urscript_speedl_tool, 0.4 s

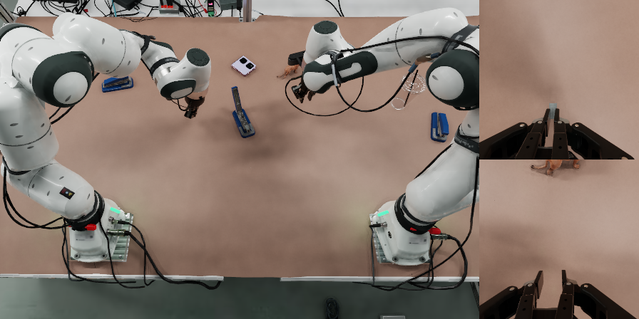R 252 1046 742, 1 100 -1, 95 0 31, 32. L -190 1076 697, -16 98 8, 34 -2 94, 10. Camera 1137, -1 91 42, 100 1 0

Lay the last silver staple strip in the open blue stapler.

speedl(in_tool([0.000, 0.000, 0.000, 0.00, 0.00, 0.00]), a=5) # right
rq_move(163) # right
speedl(in_tool([-0.112, 0.012, -0.024, -0.04, -0.07, 0.26]), a=5) # left
rq_move(255) # left
